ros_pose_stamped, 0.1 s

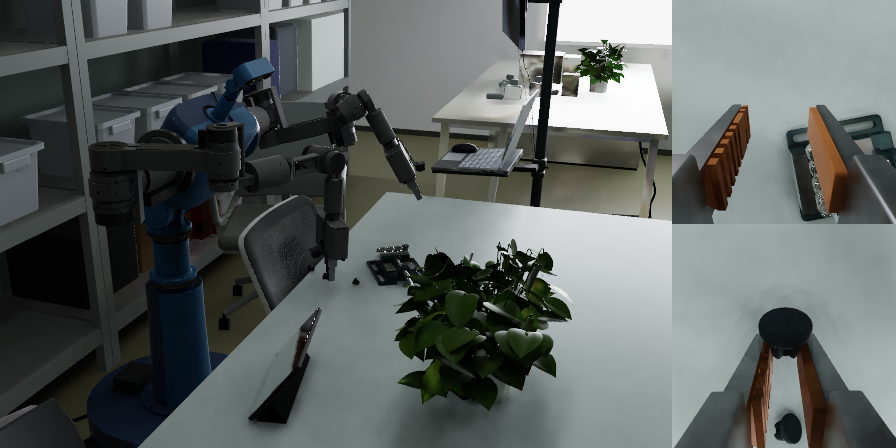R 386 -61 38, -3 -5 -100, -62 79 -2, 11. L 542 198 194, 46 17 -87, 34 -94 -1, 27. Camera 988 -1676 805, -32 88 -34, 94 34 0
right_pose: {position: {x: 0.3863, y: -0.0613, z: 0.0381}, orientation: {x: 0.325, y: -0.945, z: 0.018, w: 0.020}}
right_gripper: {position: 0.0107}
left_pose: {position: {x: 0.5420, y: 0.1978, z: 0.1941}, orientation: {x: -0.953, y: -0.167, z: -0.249, w: 0.047}}
left_gripper: {position: 0.0267}

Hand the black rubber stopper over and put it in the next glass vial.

right_pose: {position: {x: 0.3865, y: -0.0612, z: 0.0381}, orientation: {x: 0.308, y: -0.951, z: 0.019, w: 0.020}}
right_gripper: {position: 0.0076}
